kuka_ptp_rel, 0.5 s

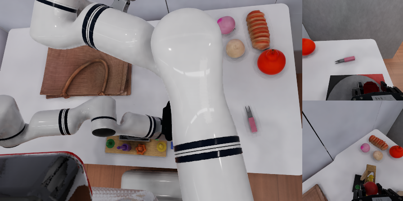R joints 100 95 -135 -54 -114 -97 280, 456 -83 283, 37 -27 -89, -59 -80 0, 31. L joints -62 -118 148 72 -64 -34 17, 215 -198 103, -1 -67 -74, -100 1 0, 44. Camera 134 -204 831, 25 23 -94, 5 -97 -22

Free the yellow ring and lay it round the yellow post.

R: PTP_REL {A1 1.05, A2 -0.71, A3 0.43, A4 0.19, A5 0.83, A6 -0.80, A7 -0.53}
R: GRIP(0.0)
L: PTP_REL {A1 2.85, A2 7.86, A3 -1.48, A4 13.43, A5 4.36, A6 -3.88, A7 -7.41}
L: GRIP(19.4)
